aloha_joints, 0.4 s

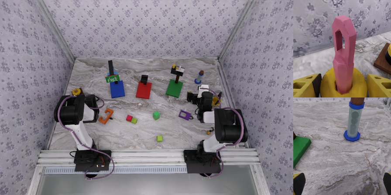R joints -3 88 21 41 2 -1, 379 -331 70, 89 -9 -45, -8 -100 4, 93. L joints 2 107 23 48 -58 -31, 306 471 36, 37 88 -31, 92 -39 -2, 54. Camera -169 -1 957, 50 0 -86, 0 -100 -1
[0.035, 1.875, 0.410, 0.832, -1.012, -0.549, 0.58, -0.053, 1.540, 0.359, 0.721, 0.039, -0.017, 1.00]

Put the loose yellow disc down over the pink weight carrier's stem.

[0.034, 1.936, 0.402, 0.906, -1.013, -0.558, 0.44, -0.053, 1.540, 0.359, 0.721, 0.039, -0.017, 1.00]
